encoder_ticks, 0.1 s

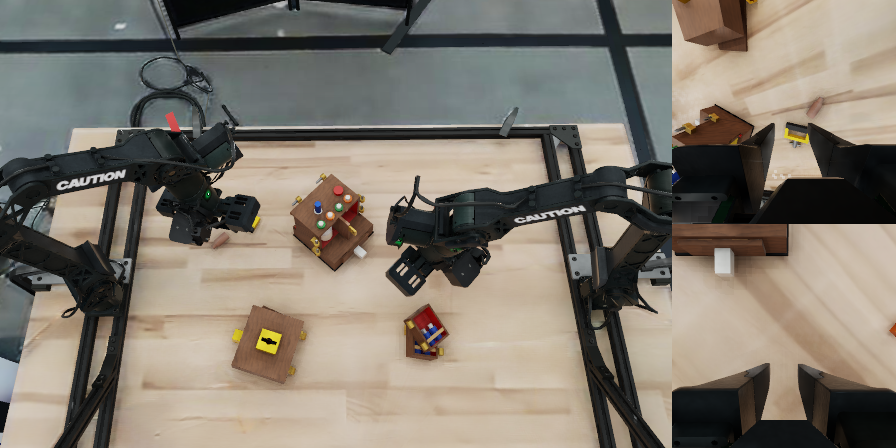R joints -8 98 59 -38 8 -145, 67 -124 62, 17 20 -96, 73 -68 -1, 22. L joints 36 79 49 -50 12 144, 120 232 93, -7 -24 -97, 30 92 -25, 38. Camera -309 19 1022, 42 1 -91, -1 -100 -1
1960,3168,2723,1611,2141,401,22,2462,2952,2601,1482,2182,3685,38

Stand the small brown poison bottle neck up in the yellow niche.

1960,3168,2723,1611,2141,401,22,2432,2914,2563,1493,2120,3747,39
